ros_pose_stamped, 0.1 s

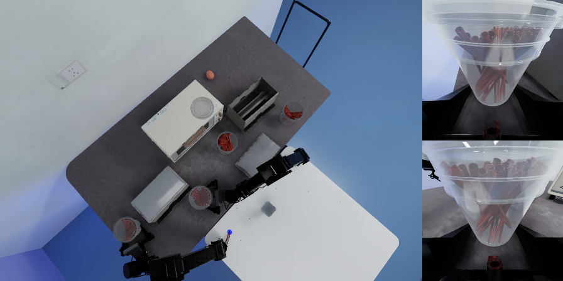R 218 196 16, 62 72 -31, 75 -66 0, 86. L 355 549 19, 91 -27 -32, -29 -96 -1, 86. Camera 154 203 1314, 18 -19 -96, -72 -69 0
right_pose: {position: {x: 0.2182, y: 0.1959, z: 0.0160}, orientation: {x: -0.737, y: -0.336, z: -0.533, w: 0.242}}
right_gripper: {position: 0.0862}
left_pose: {position: {x: 0.3553, y: 0.5495, z: 0.0190}, orientation: {x: 0.803, y: -0.123, z: 0.578, w: 0.082}}
left_gripper: {position: 0.0860}

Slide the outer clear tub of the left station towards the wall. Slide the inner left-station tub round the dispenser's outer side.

right_pose: {position: {x: 0.2127, y: 0.2174, z: 0.0132}, orientation: {x: -0.730, y: -0.359, z: -0.523, w: 0.255}}
right_gripper: {position: 0.0755}
left_pose: {position: {x: 0.3818, y: 0.5551, z: 0.0159}, orientation: {x: 0.806, y: -0.108, z: 0.576, w: 0.088}}
left_gripper: {position: 0.0758}
